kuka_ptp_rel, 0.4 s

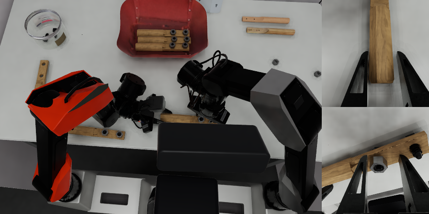R joints 47 122 -84 53 0 77, 216 -88 33, 0 1 -100, -44 -90 -1, 35. L joints -36 117 -30 -40 -42 37, 216 26 14, -4 -86 -50, -100 4 1, 33. Camera -41 48 800, 35 0 -94, 4 -100 1

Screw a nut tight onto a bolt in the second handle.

R: PTP_REL {A1 1.68, A2 0.33, A3 -0.49, A4 0.36, A5 -0.98, A6 -34.45}
R: GRIP(27.8)
L: GRIP(31.8)
